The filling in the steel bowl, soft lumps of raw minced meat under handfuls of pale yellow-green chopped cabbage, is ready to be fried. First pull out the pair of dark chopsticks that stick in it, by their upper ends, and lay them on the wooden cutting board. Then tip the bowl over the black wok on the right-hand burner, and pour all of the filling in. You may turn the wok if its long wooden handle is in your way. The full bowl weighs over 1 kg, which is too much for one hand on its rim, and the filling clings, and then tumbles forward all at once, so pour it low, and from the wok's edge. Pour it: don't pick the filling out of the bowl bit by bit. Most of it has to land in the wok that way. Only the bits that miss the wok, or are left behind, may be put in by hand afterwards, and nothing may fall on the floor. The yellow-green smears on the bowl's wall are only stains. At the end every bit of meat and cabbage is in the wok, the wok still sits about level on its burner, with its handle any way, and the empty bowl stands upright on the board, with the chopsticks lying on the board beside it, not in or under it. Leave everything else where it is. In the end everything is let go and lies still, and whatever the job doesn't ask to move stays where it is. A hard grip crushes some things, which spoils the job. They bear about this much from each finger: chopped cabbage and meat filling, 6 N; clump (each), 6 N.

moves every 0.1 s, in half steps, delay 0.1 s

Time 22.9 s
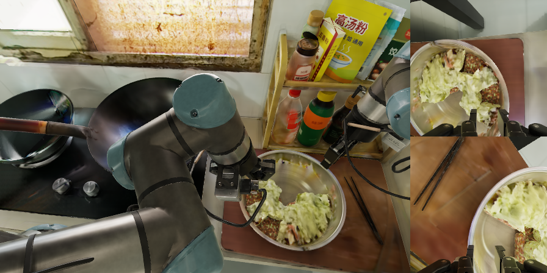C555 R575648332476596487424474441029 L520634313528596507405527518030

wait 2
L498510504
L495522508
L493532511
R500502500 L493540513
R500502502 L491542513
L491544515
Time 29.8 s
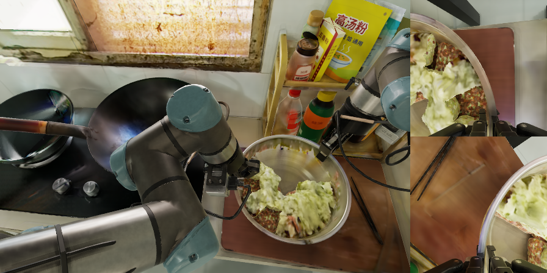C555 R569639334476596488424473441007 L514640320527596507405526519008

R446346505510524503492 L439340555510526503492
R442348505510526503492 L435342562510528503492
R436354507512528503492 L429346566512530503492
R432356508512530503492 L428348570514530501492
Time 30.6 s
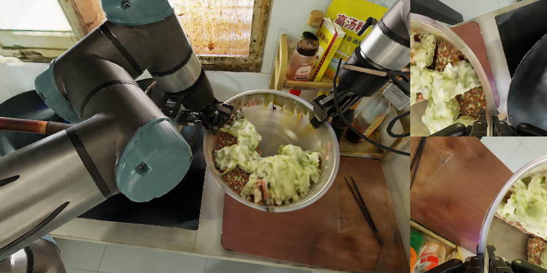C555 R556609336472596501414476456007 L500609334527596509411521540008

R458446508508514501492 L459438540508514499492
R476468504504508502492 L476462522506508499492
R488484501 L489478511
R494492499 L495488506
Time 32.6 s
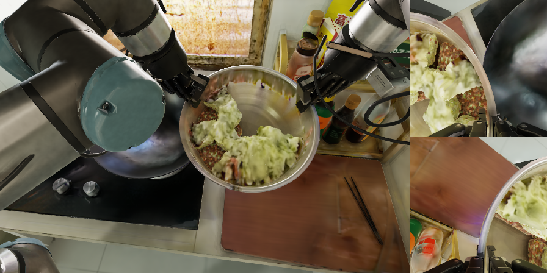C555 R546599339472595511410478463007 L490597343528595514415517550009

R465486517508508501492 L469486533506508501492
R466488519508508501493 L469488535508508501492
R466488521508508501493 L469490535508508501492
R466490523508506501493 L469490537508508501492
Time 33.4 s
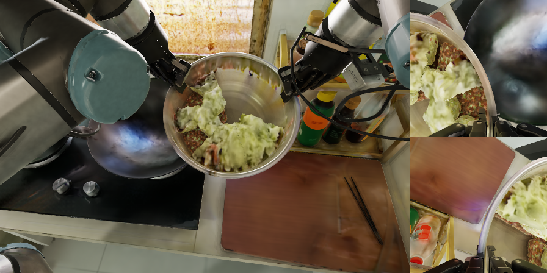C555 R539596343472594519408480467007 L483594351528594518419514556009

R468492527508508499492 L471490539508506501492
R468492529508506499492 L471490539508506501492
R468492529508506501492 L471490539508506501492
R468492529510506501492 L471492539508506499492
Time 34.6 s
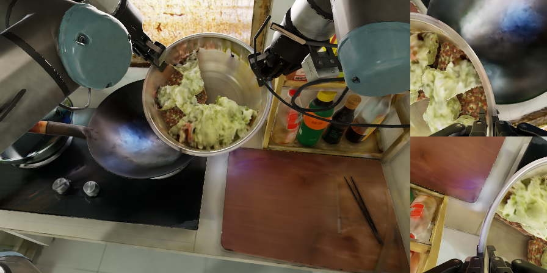C555 R527593353475592531405483472007 L472590365530592527423507563009

R469494531510506499492 L471492541510506499492
R467494533510506499492 L471492541510506499492
R467494533510506499492 L471492541510506499492
R467494533510506501492 L471492541510506499492
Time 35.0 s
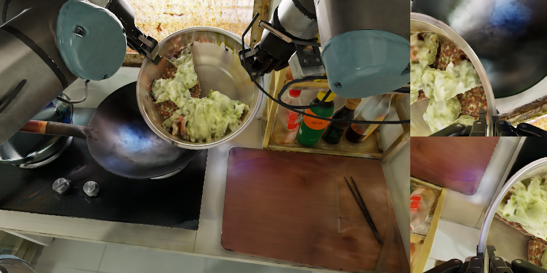C555 R523592357476590536405485474007 L468589369531590530424505565009

R469494531510504501492 L471492539508506499492
R469494531510504501492 L471492539508506499492
R467492533510504499492 L471492539510504499492
R467492533510504499492 L469492539510504499492
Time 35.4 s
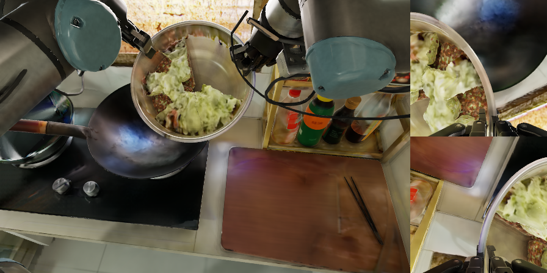C555 R519592361477588540404486475007 L464587375532589533426502567009

R467492533512504499492 L469492541510504499492
R467494533512506499492 L469492541510504499492
R467494533512506499492 L469492541510504499492
R467494533512506499492 L469494541512506499492
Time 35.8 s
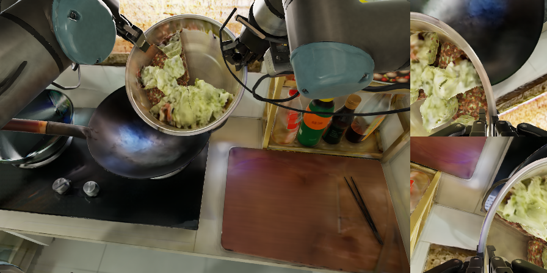C555 R515591365478587545404488477007 L461586379533587536427499568009

R467494533512504499492 L469494539512506499492
R467494535512504499492 L469494539512504499492
R465494535512504499492 L469492539512504499492
R465494535514504499492 L467492537514504499492
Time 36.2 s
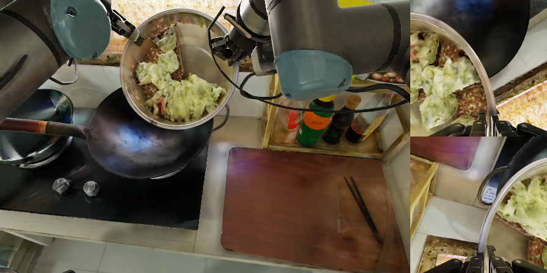C555 R512590368479585549403489478007 L457585383534585540428496570009

R465492535514504499492 L467492537514504499492
R465492535514504497492 L467492537514504497492
R465494535514504497492 L467494537514504497492
R465494535514504497492 L467494537514504497492
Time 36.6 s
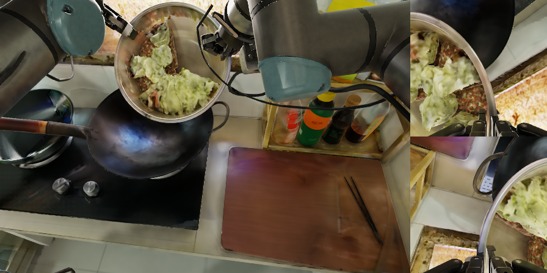C555 R507589372481582554403491479007 L453583388535583544429493570009

R467496533514504499492 L469496535514504497492
R467496533516502499492 L467496531514502499492
R465496533518500498492 L466496529516500499492
R465496535520498498492 L464496525518498498492
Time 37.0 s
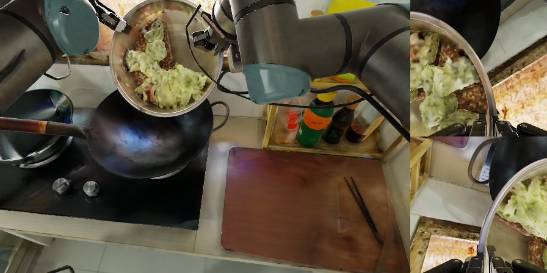C555 R503588376482578560402494479007 L449582392537579549430489571009

R463496535520496496492 L462496525518498496492
R463498535520496496492 L462498523520496496491
R461498535520496496492 L460496522520496496492
R468500529516496499492 L467496517516498499492
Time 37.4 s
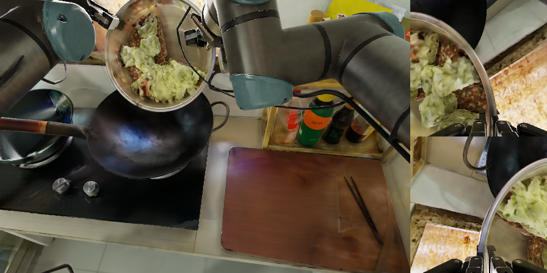C555 R499587380483574565403497478007 L445581395537575555429485569009

R468500529518494498492 L467496515518496498492
R469502531518492498492 L467498513518494498492
R467502533520492498492 L465498511520492498492
R465502535522490498492 L463500509520490498492
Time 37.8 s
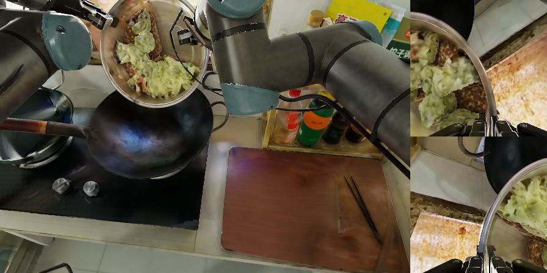C555 R495587384482568571403500475007 L440580397537569562427479566009

R465504537522490498492 L461500509522490498492
R469504533520490498492 L466500507518490498492
R469504533524490498492 L466500505524490498492
R469504533528488498492 L466500501528488498492
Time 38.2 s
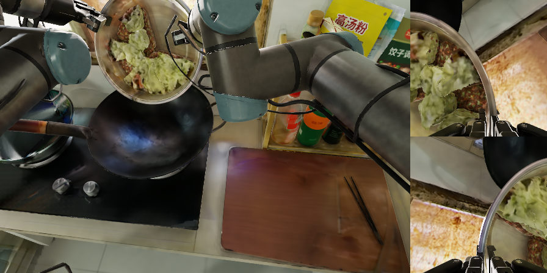C555 R492587388479563575404502472007 L437580398534564569425475561009

R467506533534486499492 L464500497534486497492
R472508523542488498492 L469500487542488498492
R479508512548490498492 L476502478548490498492
R486512497550492498492 L485504467550494500492
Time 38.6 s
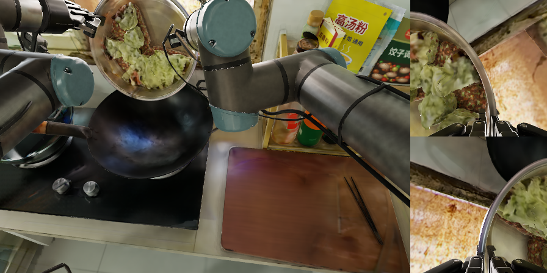C555 R488587392476552582406507468007 L432579398531553579421468553009

R491514487550494500492 L493506460550496500492
R495512484540496499492 L495506464538498501492
R496512478536498501492 L497508462536498499492
R498512474534498499492 L499508460534498499492
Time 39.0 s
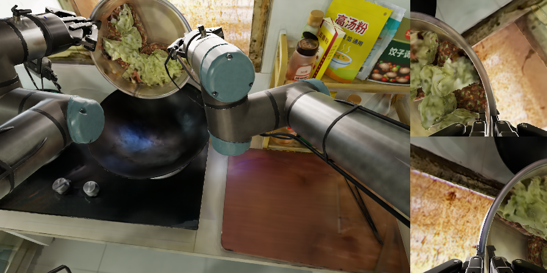C555 R487588391474535590407514467007 L431580395529537588420459544009

R498512474530498499492 L499508462530498499492
R498512472532498499492 L498508458532500499492
R497510468532500499492 L498508456532500501492
R497510470530500501492 L498508458530500501492
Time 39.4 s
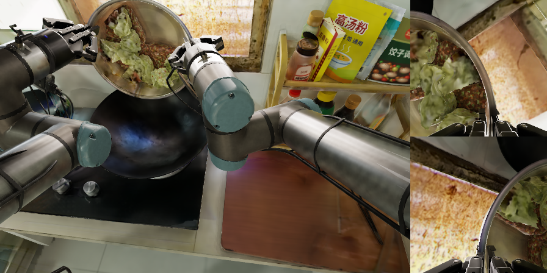C555 R487589388473522594407519469008 L431580390529524593420453537009

R499508466532500501492 L500508456532500501492
R499504466532500501492 L500504454532500501492
R499502466532500499492 L500504454530500501492
R499500464532500499492 L500502454530500501492
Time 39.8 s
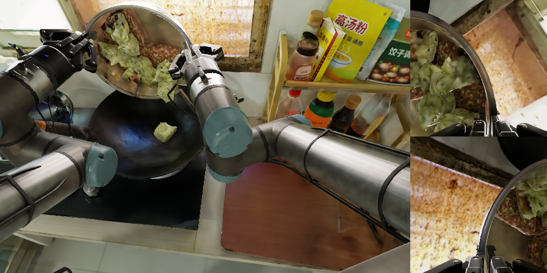C555 R486590384473510596407523472008 L431580385529511595420449530009

R501498462530500499492 L502502452530500501492
R501498460530500499492 L502502452530500499492
R501500466524500500492 L503502460524500500492
R501500466524500500492 L503502460522500500492
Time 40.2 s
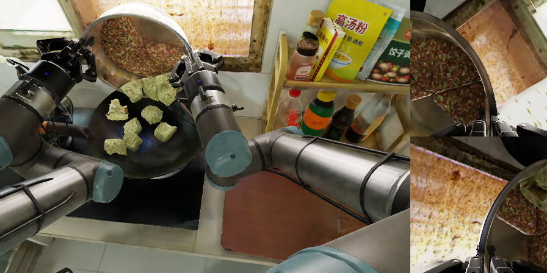C555 R486589380473497596407527475008 L431579379529499596420445523009

R503500464524500500492 L502502458522500500492
R503498462524500500492 L504502455524502502492
R503498464522500500492 L504502457522502502492
R503498462524500500492 L504502457522502502492
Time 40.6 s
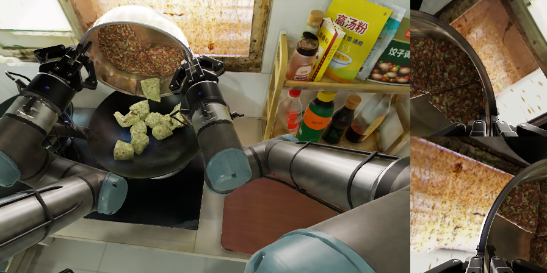C555 R487588376473487595407529478008 L431579374529489595420443518008

R503498462524500500492 L504502455522500500492
R505498459524502500492 L504502453524500500492
R505500461524502500492 L504504455522500500492
R505500459524502500492 L504504453522502500492
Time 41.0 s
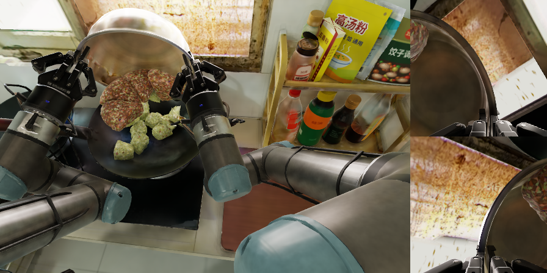C555 R487587370473476593407531481008 L431578368529478593420442511008

R505500459524502500492 L504504453524502502492
R502498458524500500492 L504504451524502502492
R503498462522500500492 L502504456522502502492
R503494460524502500492 L502500456522502500492
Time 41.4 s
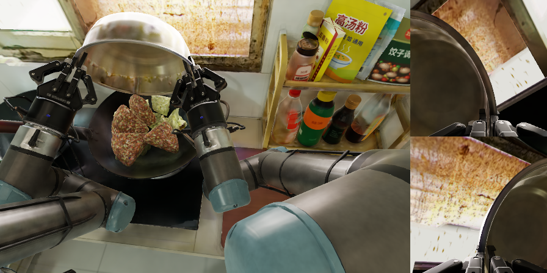C555 R487587366474467591407533485008 L432578362530468590420441506008

R503492460524502500492 L502496456522502500492
R504488457524502500492 L504494455524502500492
R503488460524502500492 L502492458522502500492
R503486462522502500492 L503490460522502500492
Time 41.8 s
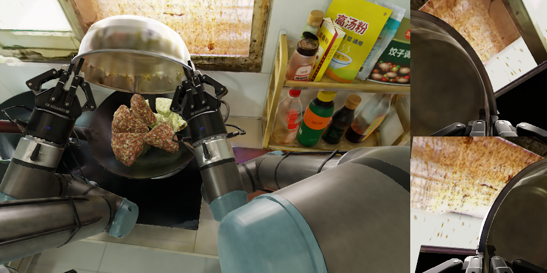C555 R488585361474459588407534489008 L432577358530461587419441501008

R503484464520502500492 L503490462520502500492
R501482466520502500492 L501488466518502500492
R501482468518502500492 L501488468516502501492
R502484472516502499492 L502490472514502501492
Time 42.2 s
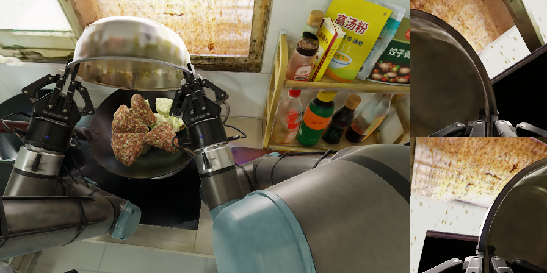C555 R488583356475450583407535493008 L432575353531452582419441496008

R502486474514502499492 L502490474512502501492
R502490482510502499492 L502494482510500501492
R501476466518504498492 L501482468518502502492
R502462450526506500492 L502470452526504502492
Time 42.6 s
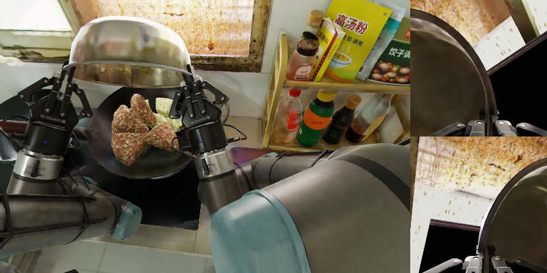C555 R488581353475446580407536496008 L432573349531447579419442493008

R502466454524506500492 L500472456524504500492
R501474466518504500492 L501480468518504500492
R502486480512502499492 L500490480510502501492
R501494490 L501496492
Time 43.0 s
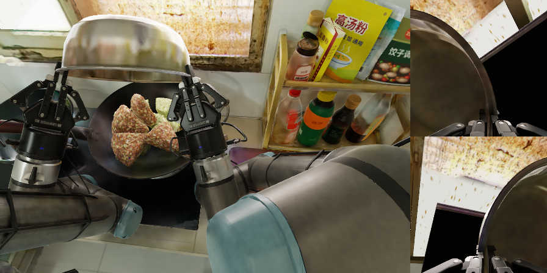C555 R488577348477439576407536501008 L432570345532440573419443489008

R502498496
hold
hold
hold
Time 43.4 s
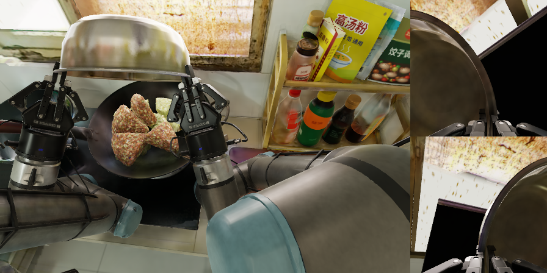C555 R488576347477437574407537502008 L432569344533439572419443488008

hold
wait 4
R512490497484504501492 L513488507484504501492
R523480492468508503492 L525476514468508503492
R533474487458510504492 L534468517460510501492
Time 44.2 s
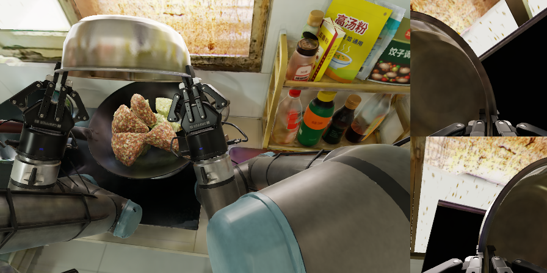C555 R489576348477440577407537501008 L433569345534442574419441491008

R537474485454510506492 L538466517456510502492
R537476485456510506492 L538468517456510504492
R529482485466508505492 L529476512466508503492
R529484485466506503492 L531480509466508503492
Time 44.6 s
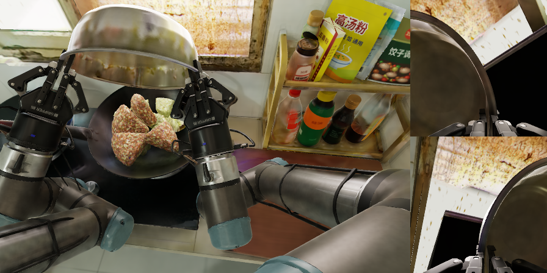C555 R493573347482453586406535499008 L437565347537455581420440504008

R529484487466506503492 L531482509464508503492
R533484487462506505492 L535480511462508503492
R535486487458506506492 L539482513458506506492
R539488485456506506492 L541480513458506506492
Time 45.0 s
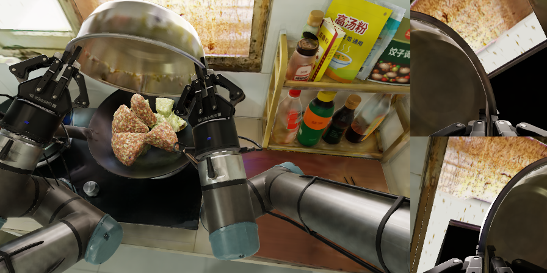C555 R497571345485468594406533496007 L441563349540471587421441517008

R539490485456506506492 L543482510458506506492
R539492485457506508492 L545486510456506506492
R541494484457504508492 L545488508456506506492
R539496487457504508492 L545490508457506508492
